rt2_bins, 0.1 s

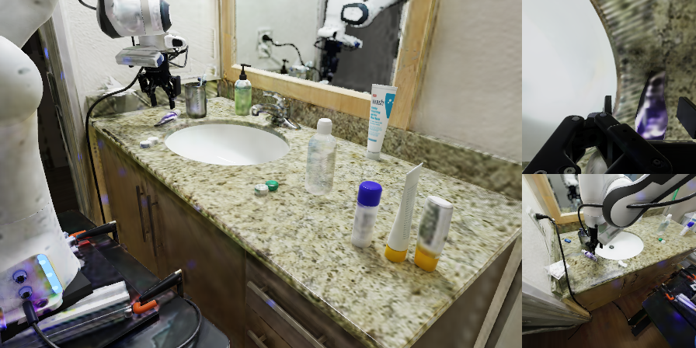R 538 406 72, 10 4 -99, -37 93 0, 64. Camera -92 -580 377, 67 60 -43, 67 -74 2

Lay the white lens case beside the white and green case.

0 119 120 128 127 130 128 94
